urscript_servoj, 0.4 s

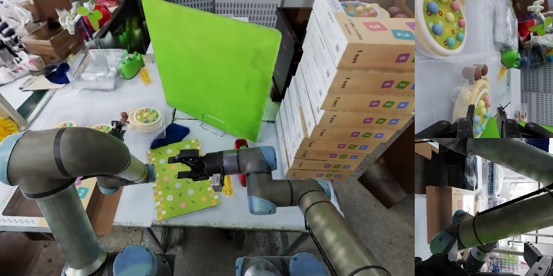R joints 94 -112 142 -136 -14 16, 267 161 341, -1 98 -22, 0 22 98, 88. L joints 100 -65 133 -221 -94 96, 579 471 169, 89 9 -44, 45 -2 89, 31. Camera -131 14 997, 62 5 -78, 5 -100 -2
servoj([1.6401, -1.9478, 2.4758, -2.3663, -0.2430, 0.2809]) # right
rq_move(0) # right
servoj([1.7480, -1.1362, 2.3186, -3.8631, -1.6389, 1.6821]) # left
rq_move(165) # left

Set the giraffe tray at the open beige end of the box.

servoj([1.6305, -1.1717, 2.3487, -3.7906, -1.4732, 1.6327]) # left
rq_move(85) # left
